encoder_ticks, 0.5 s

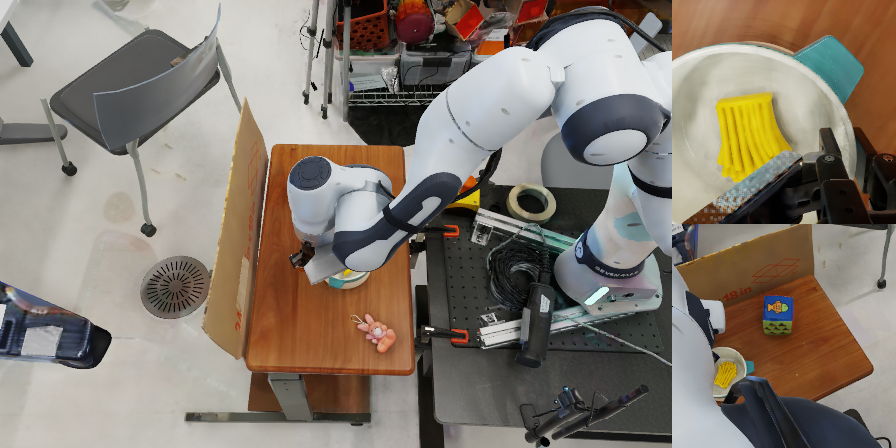R joints 11 29 -6 -118 3 144 61, 583 45 51, -3 -1 -100, 85 53 -3, 13. Camera 501 565 1081, 5 -52 -85, -100 -9 -1
2170,2372,1977,704,2085,3690,2741,13

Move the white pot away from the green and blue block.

2172,2365,1983,712,2090,3691,2741,0
